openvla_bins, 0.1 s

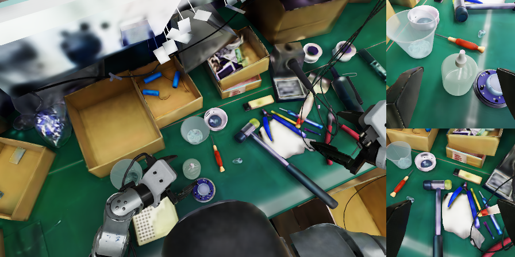R 264 3 474, -55 -35 76, 73 -64 24, 82. L -22 100 580, 71 -34 62, 61 73 -30, 72. Camera 651, 0 -36 -93

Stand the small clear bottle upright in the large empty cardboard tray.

128 128 128 128 128 128 255 130 129 132 128 128 128 222
